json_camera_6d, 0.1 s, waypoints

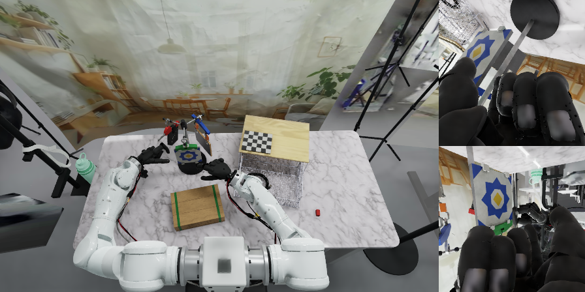R -84 124 1181, -90 36 24, 37 93 2, 32, tips -1 -123 193, 17 -154 191, 11 -119 114, 15 -111 103, 21 -115 96. L -254 55 1233, 86 26 43, -7 -79 61, 40, tips -35 132 202, -26 171 202, -11 118 119, -7 115 105, 2 117 92. Camera 1290, -3 -56 -83
{"right": {"position": [-0.084, 0.124, 1.181], "rotation": [0.220, -0.108, 0.969, 0.373, 0.928, 0.019], "gripper": 0.032, "thumb": [-0.001, -0.123, 0.193], "index": [0.017, -0.154, 0.191], "middle": [0.011, -0.119, 0.114], "ring": [0.015, -0.111, 0.103], "little": [0.021, -0.115, 0.096]}, "left": {"position": [-0.254, 0.055, 1.233], "rotation": [-0.500, 0.559, 0.661, -0.066, -0.786, 0.615], "gripper": 0.040, "thumb": [-0.035, 0.132, 0.202], "index": [-0.026, 0.171, 0.202], "middle": [-0.011, 0.118, 0.119], "ring": [-0.007, 0.115, 0.105], "little": [0.002, 0.117, 0.092]}}

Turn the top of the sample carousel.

{"right": {"position": [-0.086, 0.120, 1.183], "rotation": [0.208, 0.114, 0.971, 0.259, 0.951, -0.167], "gripper": 0.030, "thumb": [0.000, -0.123, 0.193], "index": [0.017, -0.154, 0.192], "middle": [0.011, -0.119, 0.114], "ring": [0.015, -0.111, 0.103], "little": [0.021, -0.115, 0.096]}, "left": {"position": [-0.259, 0.047, 1.207], "rotation": [-0.639, 0.513, 0.573, -0.054, -0.773, 0.632], "gripper": 0.059, "thumb": [-0.041, 0.126, 0.203], "index": [-0.031, 0.178, 0.203], "middle": [-0.011, 0.118, 0.119], "ring": [-0.007, 0.115, 0.105], "little": [0.002, 0.117, 0.092]}}
